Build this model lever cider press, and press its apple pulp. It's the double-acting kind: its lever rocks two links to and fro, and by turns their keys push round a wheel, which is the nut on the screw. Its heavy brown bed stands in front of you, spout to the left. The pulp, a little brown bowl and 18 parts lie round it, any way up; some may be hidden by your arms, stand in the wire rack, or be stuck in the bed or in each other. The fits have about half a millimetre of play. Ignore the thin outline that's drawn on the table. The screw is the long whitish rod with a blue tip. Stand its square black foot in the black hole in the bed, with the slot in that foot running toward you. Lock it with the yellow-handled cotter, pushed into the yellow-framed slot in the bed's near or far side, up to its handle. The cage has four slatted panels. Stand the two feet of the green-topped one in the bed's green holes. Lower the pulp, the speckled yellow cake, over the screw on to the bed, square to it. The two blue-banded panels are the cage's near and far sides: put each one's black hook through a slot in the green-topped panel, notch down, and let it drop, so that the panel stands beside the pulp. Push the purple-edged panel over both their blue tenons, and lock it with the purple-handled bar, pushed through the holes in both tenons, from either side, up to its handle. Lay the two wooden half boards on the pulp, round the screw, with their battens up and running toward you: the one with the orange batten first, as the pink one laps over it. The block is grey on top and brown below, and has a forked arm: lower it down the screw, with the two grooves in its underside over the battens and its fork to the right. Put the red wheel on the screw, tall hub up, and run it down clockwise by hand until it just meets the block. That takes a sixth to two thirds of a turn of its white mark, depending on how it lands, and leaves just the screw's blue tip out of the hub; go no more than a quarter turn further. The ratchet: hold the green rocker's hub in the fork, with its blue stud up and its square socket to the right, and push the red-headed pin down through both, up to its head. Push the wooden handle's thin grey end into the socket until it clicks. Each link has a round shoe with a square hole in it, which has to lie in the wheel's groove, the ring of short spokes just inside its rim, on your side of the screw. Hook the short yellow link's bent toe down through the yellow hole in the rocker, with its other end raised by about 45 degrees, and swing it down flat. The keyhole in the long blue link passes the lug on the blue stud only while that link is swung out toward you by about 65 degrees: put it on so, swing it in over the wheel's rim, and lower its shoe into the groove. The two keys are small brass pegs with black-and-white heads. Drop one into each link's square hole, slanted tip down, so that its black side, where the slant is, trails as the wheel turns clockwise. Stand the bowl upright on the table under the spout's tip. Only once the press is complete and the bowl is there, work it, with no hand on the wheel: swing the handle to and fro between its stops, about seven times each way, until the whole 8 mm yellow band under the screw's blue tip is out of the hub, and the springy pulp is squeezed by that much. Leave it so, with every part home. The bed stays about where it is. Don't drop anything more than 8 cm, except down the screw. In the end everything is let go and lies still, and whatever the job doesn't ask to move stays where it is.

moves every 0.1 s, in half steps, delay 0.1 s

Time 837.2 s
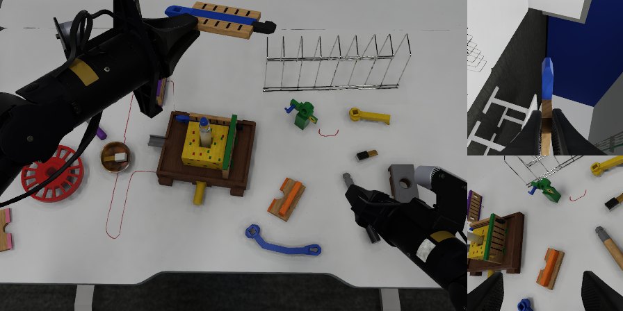C566 R546662308470568567585551486061 L491607340563525573497406534008

L492584508465500514493
L490580506466500512493
L488584505467500514493
L486588503465500514493
L488584501466498512493
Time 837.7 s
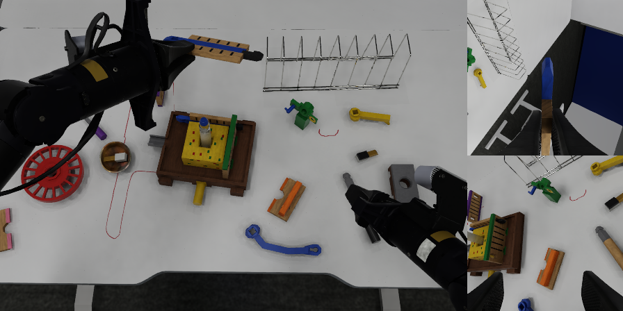C566 R546662308470568567585551486061 L488623341559545567505416553008

L484590499464498512493
L482594495462498512493
L482592493462498512493
L481596489460498512493
L481598487460498512493
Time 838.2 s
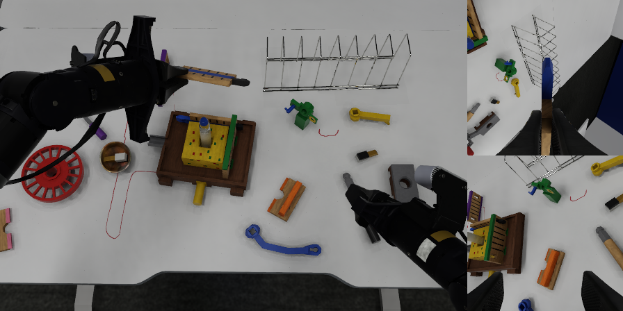C566 R546662308470568567585551486061 L484638342554563556509429570008

L481590485462498512493
L479592481462496512493
L477596479460496512493
L479586481462496510493
L477590477460496512493
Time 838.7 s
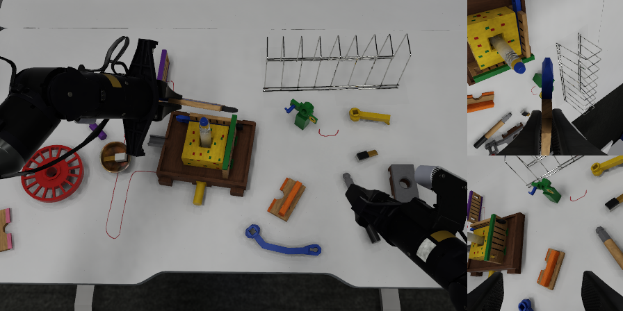C566 R546662308470568567585551486061 L479655340547578542512447584008

L477592475458496512493
L479582475462496510493
L479586473460496510493
L477588471458496510493
L481574473464498510493
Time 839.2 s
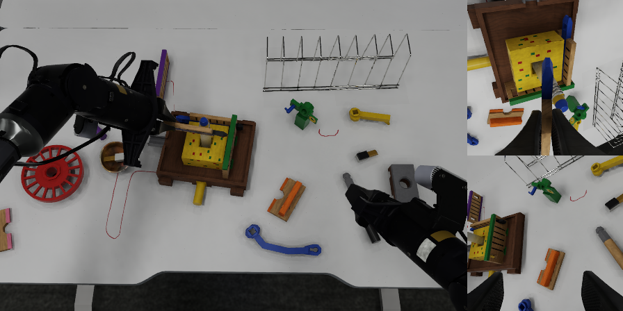C566 R546662308470568567585551486061 L475670338540588525512468594008

L485570475464498510493
L487564477468498507493
L491550480474498505493
L493542484478498505493
L495538488480498503493
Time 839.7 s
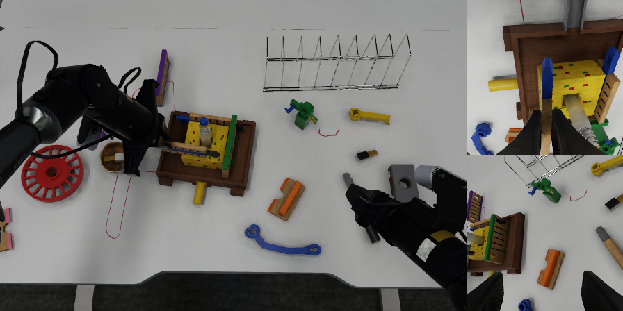C566 R546662308470568567585551486061 L472683335534593509512486598008

L495534488480498503493
L495524488484500503493
L497520486486500503493
L497522486486500503493
L497526486484498503493
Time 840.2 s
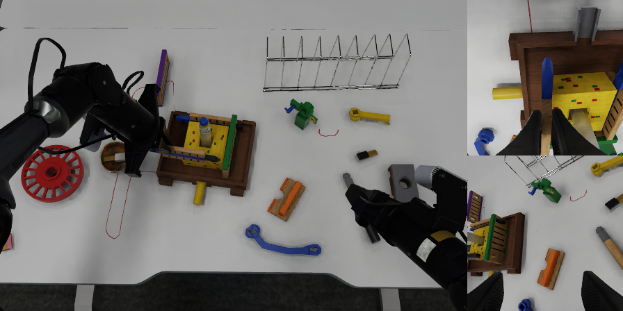C566 R546662308470568567585551486061 L471687336533594505511491599008

L497532484484498503493
L495536484482498503493
L495540480480498505493
L497538480482500505493
L497536480484500505493
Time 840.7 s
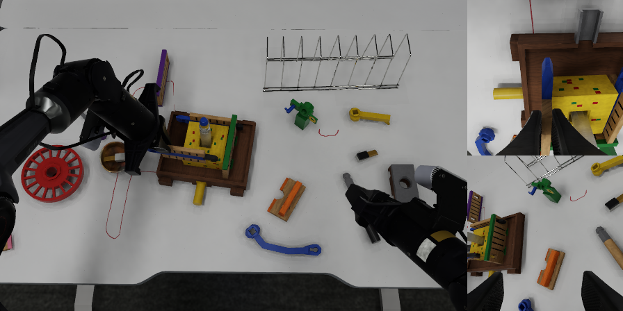C566 R546662308470568567585551486061 L471687336533594502511494599008

L497534480486498505493
L497532480486498505493
L497532480486498503493
L497532480486500505493
L497534480486500505493
L497534480486500505493
L497522486490500502493
L498512490494500502493
L498502496498500500493
L500494502500500500493
L502496492496500504493
L501500482494502508493
L499502476490500510493
L501504470489500513493
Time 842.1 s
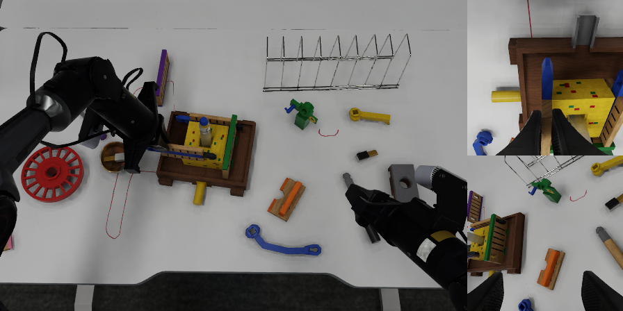C566 R546662308470568567585551486061 L470687337531595503510494599008

L501512472488502509493
L501520474488502507493
L499524476488504505493
L499530478488504505493
L499534478490504504493
L499540480490504504493
L499540478488504505493
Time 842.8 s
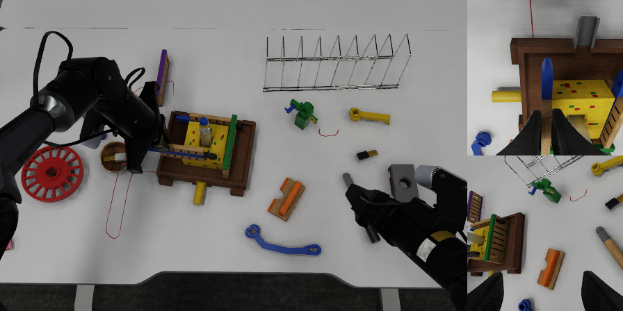C566 R546662308470568567585551486061 L470687337529596503509494599008

L499540476488502505493
L499540476486502505493
L499538476486502505493
L499538476486502505493
L499538476486502505493
L499538476486502505493
L499536476486502505493
L499536476486502505493
L497522480490500502493
L495508486494500502493
L496498490498500502493
L496486494502500500493
L496488492
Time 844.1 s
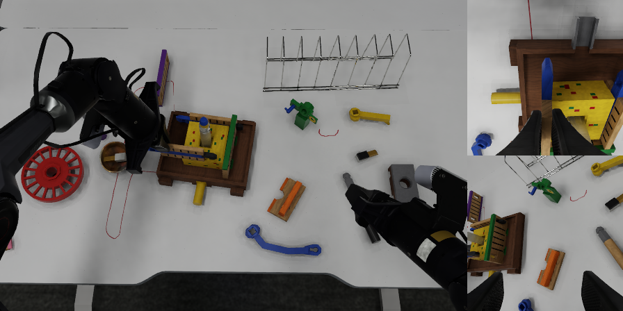C566 R546662308470568567585551486061 L470687337529596504510493599008

L498492490
L501498482494500502493
L503502476490502504493
L503502474488502507493
L503500472488502507493
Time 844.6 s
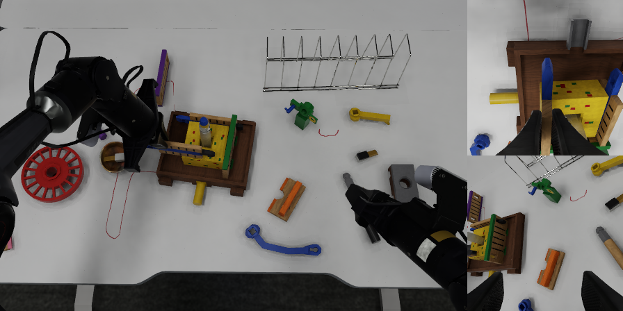C566 R546662308470568567585551486061 L469686337528596506510491599008

L505498468486502509493
L505500470486502507493
L503500476488502505493
L503500480490502502493
L503502484492500502493
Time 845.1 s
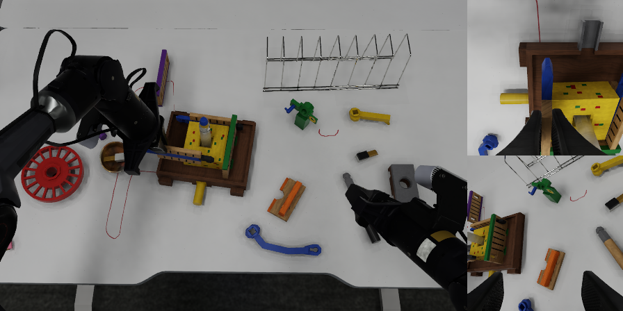C566 R546662308470568567585551486061 L469685335524597502510495599008

L503502484492500500493
L505504484492500500493
L503502486
L504502490
L502502494
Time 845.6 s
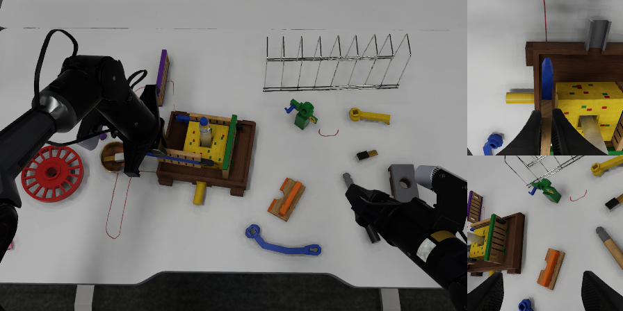C566 R546662308470568567585551486061 L469685333524597499511498599008

L502500498
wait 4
L500510502
L498520504
L498528504
L498532504
L498532506500500498493
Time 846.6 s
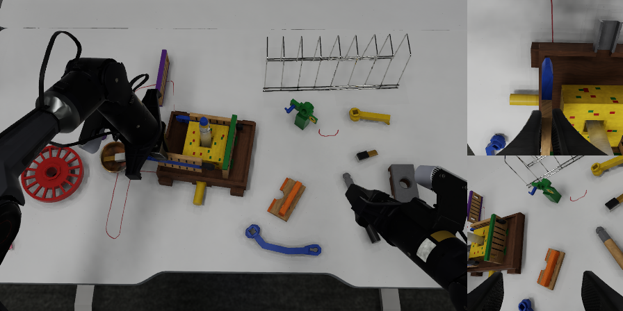C566 R546662308470568567585551486061 L469688332523597497510501599008

L498532506
L501524512
L503516518
L503510520
L505504526
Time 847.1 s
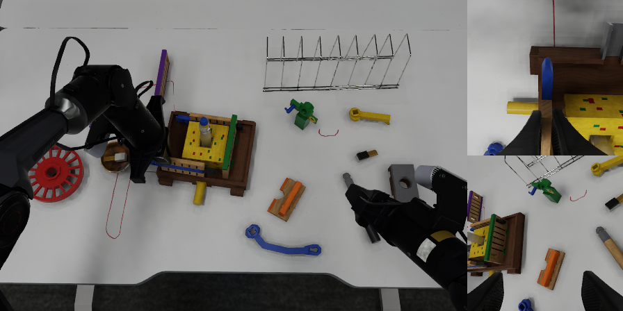C566 R546662308470568567585551486061 L470693332524597495510503599008

L503502522
L507500516
L510500510
L514498509
L512498507
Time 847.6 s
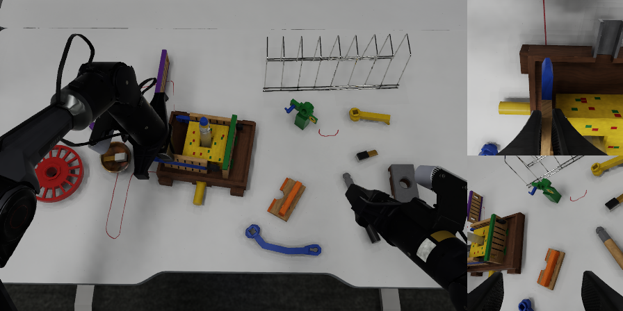C566 R546662308470568567585551486061 L472694334524597495511503599008

L506498508
L502498510
L500498510
L500498508
L500500508
L500500506
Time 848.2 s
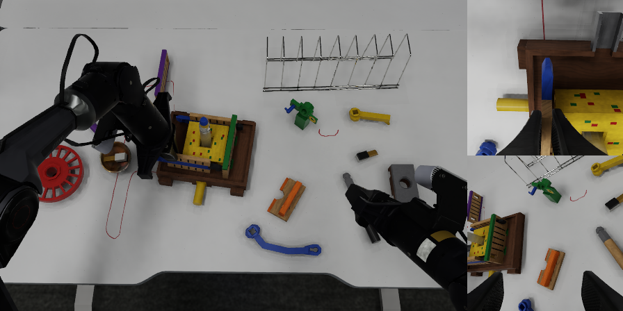C566 R546662308470568567585551486061 L473693335524597496511502599008

hold
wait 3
L498500502
L498500506
L498500504
hold
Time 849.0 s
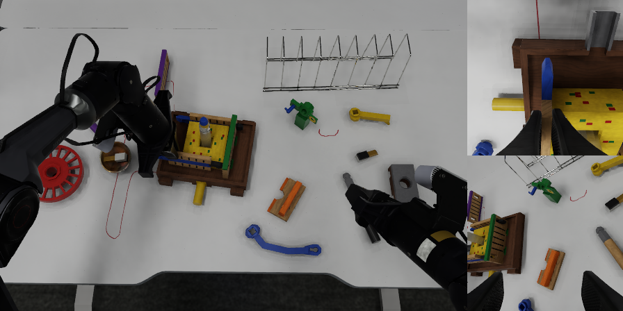C566 R546662308470568567585551486061 L473693336525597497510501599008

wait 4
L500500500
L504502498
L506502498
L508502498
L512502495
L518502495
L522502495
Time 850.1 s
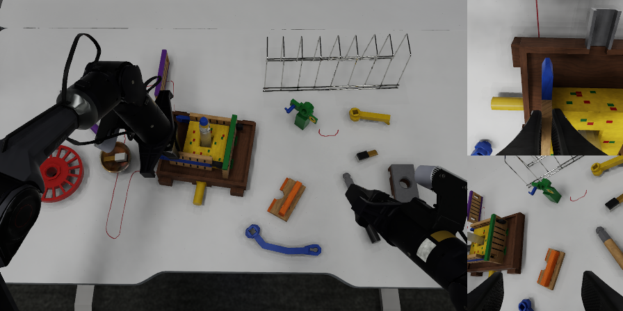C566 R546662308470568567585551486061 L474694335524597496510501599008

L522502495
L518500497
L518500497
L518500495
L516500495
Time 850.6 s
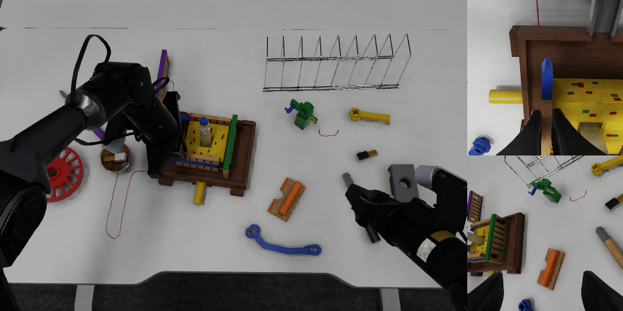C566 R546662308470568567585551486061 L477694335524597496510501599008

L518502495
L520502497
L516502497
L512500497
L508500498
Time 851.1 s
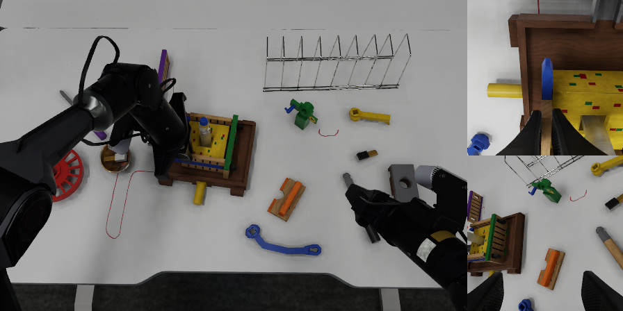C566 R546662308470568567585552486061 L480694335524597496510501599008

L506500498
L506500498
L504504500
L498510500
L498512502
L494514502500500492493
L492518502499500488493
L492516500499500486493
